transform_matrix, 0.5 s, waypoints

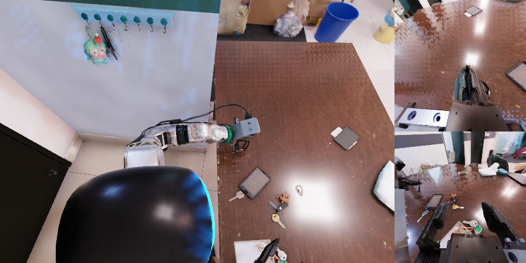R 309 -109 111, 79 59 -14, 58 -80 -15, 71. L 340 262 66, 86 4 -51, -7 -98 -19, 3. Camera 84 -14 711, 9 46 -89, 98 -19 0
right matrix: 0.206 0.576 0.791 0.309 -0.037 -0.803 0.595 -0.109 0.978 -0.152 -0.144 0.111; gripper: 0.071
left matrix: 0.503 -0.070 0.862 0.340 -0.198 -0.979 0.037 0.262 0.841 -0.189 -0.506 0.066; gripper: 0.003

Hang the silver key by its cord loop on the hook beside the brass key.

left matrix: 0.344 0.040 0.938 0.331 -0.484 -0.848 0.213 0.270 0.805 -0.528 -0.272 0.098; gripper: 0.000
